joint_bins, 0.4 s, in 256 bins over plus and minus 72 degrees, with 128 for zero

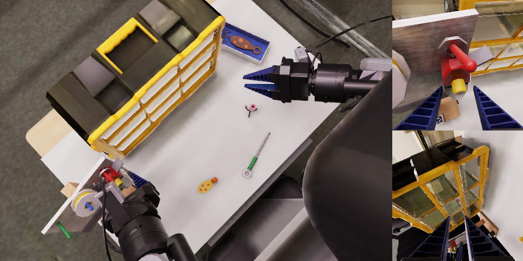R joints 17 -45 26 -89 6 -29 53, 292 -214 182, 80 49 -35, -48 16 -86, 27. L joints -20 63 -72 -130 -27 61 -4, 323 172 220, 76 -17 -62, -17 -98 6, 54. Camera 178 82 1016, 14 -14 -98, -71 -71 0

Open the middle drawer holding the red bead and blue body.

121 170 119 146 144 113 76 69 134 136 126 113 123 135 128 136
